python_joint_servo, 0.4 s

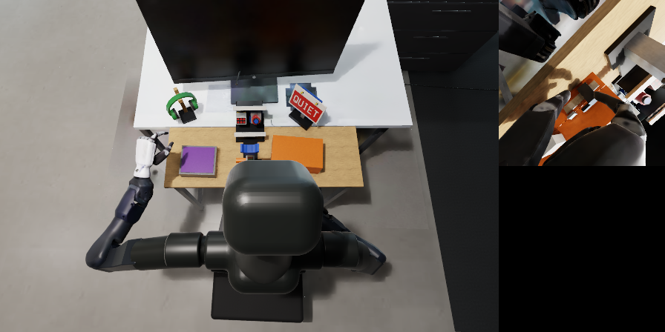R joints 4 -35 42 -32 -100 5 -2, 292 -89 41, 70 20 -68, 38 71 59, 31, tips 16 92 171, 17 139 186, 0 92 117, -19 97 119, -36 103 117. L joints 4 64 -9 -22 5 -3 32, 386 322 245, 66 -70 -28, 59 26 76, 32, tips -3 93 164, -3 144 176, 10 97 113, 24 100 112, 41 104 109. Camera -16 19 1138, 31 1 -95, 0 -100 -1
right.servo_j([0.067, -0.618, 0.737, -0.559, -1.748, 0.090, -0.030])
right.gripper.move(0.031)
right.move_thumb(0.016, 0.092, 0.171)
right.move_index(0.017, 0.139, 0.186)
right.move_middle(0.000, 0.092, 0.117)
right.move_ring(-0.019, 0.097, 0.119)
right.move_little(-0.036, 0.103, 0.117)
left.servo_j([0.075, 1.121, -0.155, -0.386, 0.090, -0.053, 0.555])
left.gripper.move(0.032)
left.move_thumb(-0.003, 0.093, 0.164)
left.move_index(-0.003, 0.144, 0.176)
left.move_middle(0.010, 0.097, 0.113)
left.move_ring(0.024, 0.100, 0.112)
left.move_little(0.041, 0.104, 0.109)

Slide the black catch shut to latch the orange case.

right.servo_j([0.074, -0.608, 0.718, -0.559, -1.748, 0.078, -0.041])
right.gripper.move(0.030)
right.move_thumb(0.016, 0.093, 0.171)
right.move_index(0.017, 0.140, 0.186)
left.gripper.move(0.037)
left.move_thumb(-0.003, 0.094, 0.163)
